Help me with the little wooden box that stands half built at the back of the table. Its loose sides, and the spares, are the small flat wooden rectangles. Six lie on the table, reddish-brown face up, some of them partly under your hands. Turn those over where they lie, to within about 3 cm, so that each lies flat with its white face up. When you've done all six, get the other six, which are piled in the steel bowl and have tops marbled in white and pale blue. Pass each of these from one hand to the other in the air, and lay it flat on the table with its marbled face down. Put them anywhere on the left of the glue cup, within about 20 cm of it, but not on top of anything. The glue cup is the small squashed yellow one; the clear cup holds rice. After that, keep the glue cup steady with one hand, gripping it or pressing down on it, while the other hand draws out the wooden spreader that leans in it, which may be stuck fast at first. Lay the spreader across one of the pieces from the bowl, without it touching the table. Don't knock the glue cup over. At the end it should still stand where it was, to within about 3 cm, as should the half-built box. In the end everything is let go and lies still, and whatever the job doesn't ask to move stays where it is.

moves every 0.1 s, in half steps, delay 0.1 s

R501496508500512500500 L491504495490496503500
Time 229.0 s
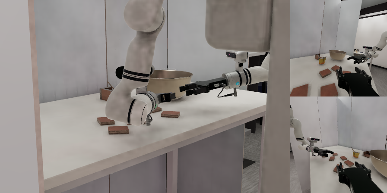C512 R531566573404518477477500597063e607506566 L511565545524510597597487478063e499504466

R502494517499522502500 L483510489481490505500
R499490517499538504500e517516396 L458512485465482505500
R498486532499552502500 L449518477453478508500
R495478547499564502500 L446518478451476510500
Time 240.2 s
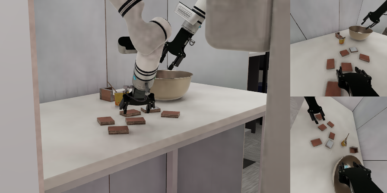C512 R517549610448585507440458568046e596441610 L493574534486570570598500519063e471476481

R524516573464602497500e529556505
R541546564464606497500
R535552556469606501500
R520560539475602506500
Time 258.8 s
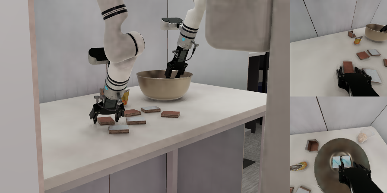C512 R524566632473591531576500565046e594466606 L470582538477571566595500532061e471473485

L503504500498500499494
L500502500501500498488
L501502498501500498488
L502502497498500499488
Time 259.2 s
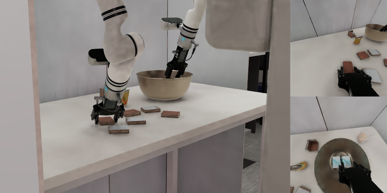C512 R524566632473591531576500565046e594466606 L470583538478571567595500532050e471474486

L501500498498500499488
L500492500500500500488
L498484499500498500488
L499476502508480483494
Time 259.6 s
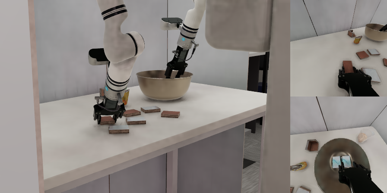C512 R524566632473591531576500565046e594466606 L471582537478572566595500532042e470473484

L495472503516462467494
L494476501526444449494
L496482502530432437504
L496486502529432431500
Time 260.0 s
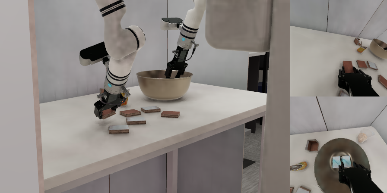C512 R524566632473591531576500565046e594466606 L471577539477568569575467558042e468472478

L496484505530432430500
L492486504530434430500
L495488506532434428500
L494490508530436430500
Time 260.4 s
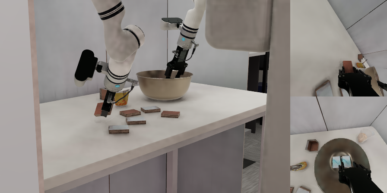C512 R524566632473591531576500565046e594466606 L470574541477564573510427567042e468475465

L494492511532438428500
L491494511533438427500
L494494511531440425500
L499496514533442424500
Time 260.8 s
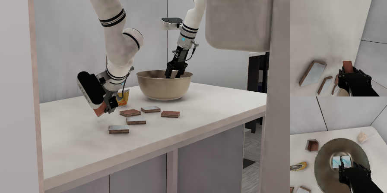C512 R524566632473591531576500565046e594466606 L469571544475559577441428536042e471479455

L498498516533444424500
L499502514534446422500
L499504514534446422500
L501508508525460443500
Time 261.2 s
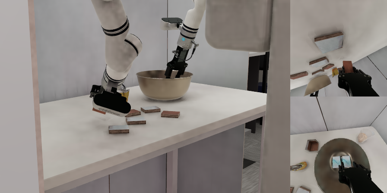C512 R524566632473591531576500565046e594466606 L467570548474553581404474487042e477485449

L502508507520474459500
L503506502509488479500
hold
hold
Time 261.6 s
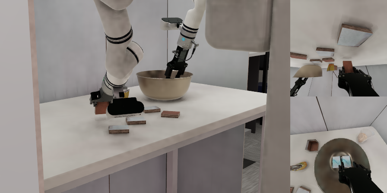C512 R524566632473591531576500565046e594466606 L467572548474551582405500469042e480489447

hold
hold
L502504501500500500509
L501510498
L502518494
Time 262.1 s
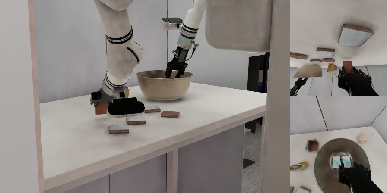C512 R524566632473591531576500565046e594466606 L467572549474551582405500469042e481489447

L503522490
L508518483498500499500
L509512476
L510510472496500499500
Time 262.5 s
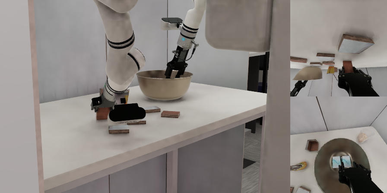C512 R524566632473591531576500565046e594466606 L469576546474551582405501469043e482490447

L508512468493500499500
L508518468492498497500
L507522469492500497500
L504520475494500498500
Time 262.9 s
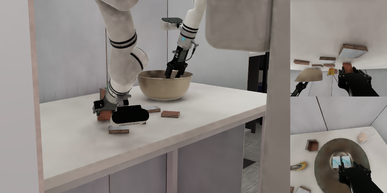C512 R524566632473591531576500565046e594466606 L470578541474554580405501469043e482490445

L502516481494500501500
L500510490497500500519
L501504493498500499519
L501502498498500499513
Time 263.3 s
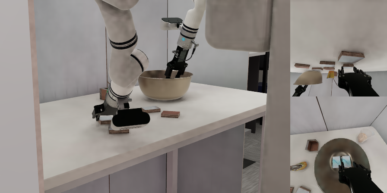C512 R524566632473591531576500565046e594466606 L471580538475556579405501469054e483490444

L500502497
L498488499499502504500
L500476500498504506500
L505472509485520532500
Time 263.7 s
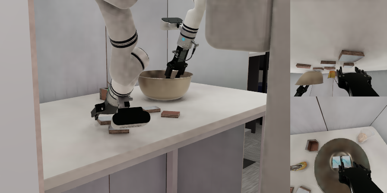C512 R524566632473591531576500565046e594466606 L472579538475557579405499470061e482489444

L515470517472538557500
L524470527465550569500
L526474531460558578500
L525476536460560578500
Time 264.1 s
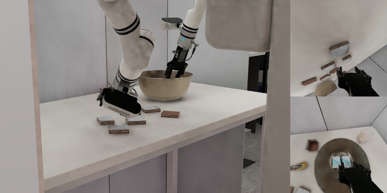C512 R524566632473591531576500565046e594466606 L475573542472561574412453506061e476485450

L528476538459562577500
L531478538457562573500
L533480539458562569500
L534484537459564567500
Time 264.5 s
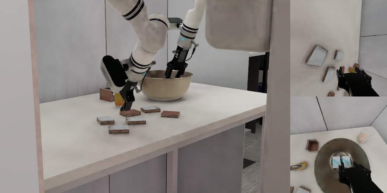C512 R524566632473591531576500565046e594466606 L481569548468567567465426557061e472479474

L534488537459564564500
L534496535461560558500
L532500533462558554500
L526508526464554551500
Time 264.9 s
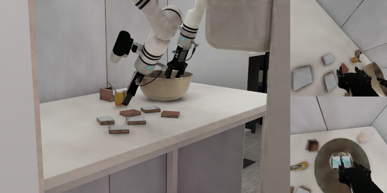C512 R524566632473591531576500565046e594466606 L487568555466571561529446579061e478473497

L521514525468552546500
L516522515469546539500
L513522510473540534500
L506520505478534528500
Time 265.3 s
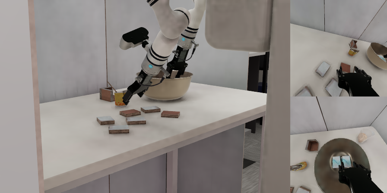C512 R524566632473591531576500565046e594466606 L490572559463574556572485567061e489468512

L506518502481528521500
L502512501489516514500
L503506500494510508500
L501504498495506503500e497504498
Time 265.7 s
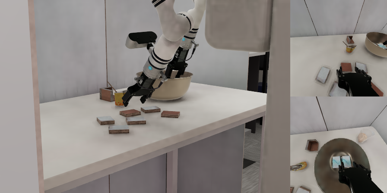C512 R524566632473591531576500565046e594466606 L491574560463575555581498558061e493467515

Le494504495
L497500498
hold
hold
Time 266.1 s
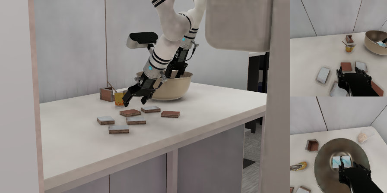C512 R524566632473591531576500565046e594466606 L491574559463575555583500556061e493468515

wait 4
L495504506
L490506513
L488516518
L487526520
L495530509
